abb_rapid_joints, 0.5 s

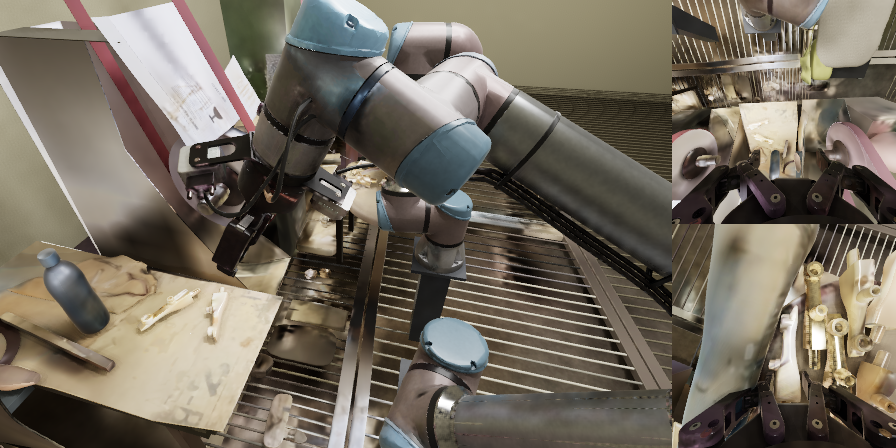R joints 7 -71 117 -136 -91 -103, 197 -717 23, 0 0 -100, -37 93 0, 49. L joints 73 -131 108 -93 -82 -12, 327 314 446, 47 1 -88, 2 100 2, 88. Camera 112 627 768, 20 -76 -62, -97 -24 -1
T_ROB_R: MoveAbsJ [7.4,-71.4,117.2,-135.7,-90.7,-103.5], vmax, fine, tool0;
T_ROB_R: g_MoveTo 48.5;
T_ROB_L: MoveAbsJ [73.3,-131.2,108.4,-93.5,-81.6,-12.3], vmax, fine, tool0;
T_ROB_L: g_MoveTo 87.5;

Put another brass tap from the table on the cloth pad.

T_ROB_R: MoveAbsJ [7.8,-79.7,116.1,-125.6,-89.3,-96.1], vmax, fine, tool0;
T_ROB_R: g_MoveTo 48.7;
T_ROB_L: g_MoveTo 87.6;
